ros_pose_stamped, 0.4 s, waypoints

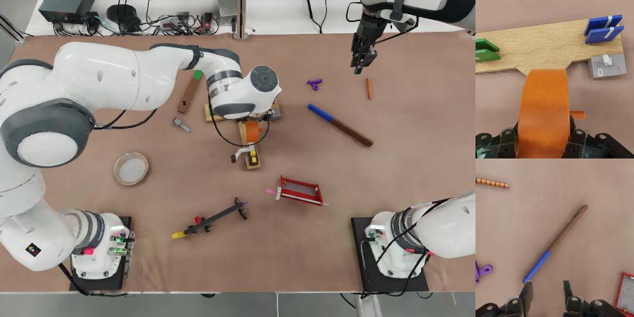R 529 -385 277, -28 -4 -96, -96 -4 28, 35. L 401 -23 134, 22 6 -97, 8 -100 -4, 47. Camera -53 19 934, 35 1 -94, 0 -100 -1
right_pose: {position: {x: 0.5291, y: -0.3845, z: 0.2773}, orientation: {x: 0.717, y: -0.683, z: -0.088, w: 0.109}}
right_gripper: {position: 0.0354}
left_pose: {position: {x: 0.4007, y: -0.0231, z: 0.1344}, orientation: {x: -0.992, y: -0.039, z: -0.114, w: 0.024}}
left_gripper: {position: 0.0466}

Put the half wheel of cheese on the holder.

right_pose: {position: {x: 0.5286, y: -0.3846, z: 0.2773}, orientation: {x: 0.720, y: -0.679, z: -0.087, w: 0.111}}
right_gripper: {position: 0.0355}
left_pose: {position: {x: 0.4008, y: -0.0249, z: 0.1196}, orientation: {x: -0.992, y: -0.037, z: -0.117, w: 0.017}}
left_gripper: {position: 0.0071}
